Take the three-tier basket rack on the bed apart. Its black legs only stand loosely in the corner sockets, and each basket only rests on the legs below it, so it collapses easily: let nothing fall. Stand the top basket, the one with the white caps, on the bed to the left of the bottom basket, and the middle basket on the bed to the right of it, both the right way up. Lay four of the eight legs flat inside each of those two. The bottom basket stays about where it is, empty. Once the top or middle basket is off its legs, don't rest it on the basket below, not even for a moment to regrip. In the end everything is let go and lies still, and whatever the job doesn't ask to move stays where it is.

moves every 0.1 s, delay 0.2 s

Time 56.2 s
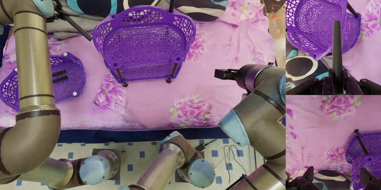C575 R578651313504587549400501506087 L412655381548584526434553448020

L494502499
hold
hold
hold
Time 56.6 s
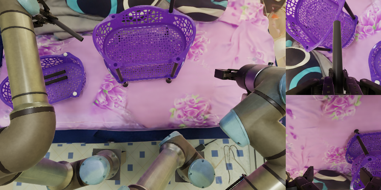C575 R578651313504587549400501506087 L403656378547585525441551437020

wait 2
L489513499497496500490
L460547495490486497490
L421594483482473494490
L437576484486478494490
L425596468482473493490
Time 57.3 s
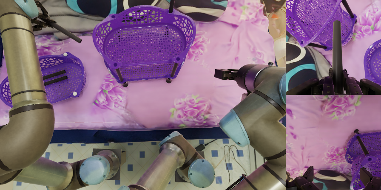C575 R578651313504587549400501506087 L395666377546585523449547428020

L414618446477465490490
L424605450480469491490
L437600437481470491490
L445600426480470490490
